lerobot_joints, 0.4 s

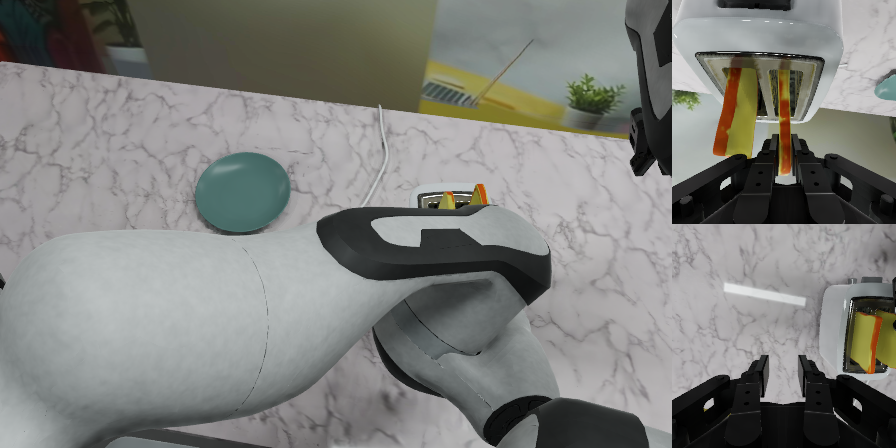R joints -8 -1 -12 -106 1 103 103, 520 -397 384, -1 3 -100, -21 98 4, 27. L joints -26 8 -29 -129 84 128 7, 454 -186 237, 82 12 -56, -18 98 -5, 10. Camera 67 -81 931, 49 7 -87, 15 -99 0
{"right_j1.pos": -7.6, "right_j2.pos": -1.4, "right_j3.pos": -12.0, "right_j4.pos": -105.5, "right_j5.pos": 1.4, "right_j6.pos": 102.7, "right_j7.pos": 103.2, "right_grip.pos": 32, "left_j1.pos": -26.0, "left_j2.pos": 8.2, "left_j3.pos": -29.3, "left_j4.pos": -128.7, "left_j5.pos": 84.1, "left_j6.pos": 128.3, "left_j7.pos": 6.6, "left_grip.pos": 12}

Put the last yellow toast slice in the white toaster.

{"right_j1.pos": -7.6, "right_j2.pos": -1.4, "right_j3.pos": -12.0, "right_j4.pos": -105.5, "right_j5.pos": 1.4, "right_j6.pos": 102.7, "right_j7.pos": 103.2, "right_grip.pos": 32, "left_j1.pos": -26.6, "left_j2.pos": 9.6, "left_j3.pos": -29.2, "left_j4.pos": -129.4, "left_j5.pos": 88.3, "left_j6.pos": 126.6, "left_j7.pos": 1.6, "left_grip.pos": 0}
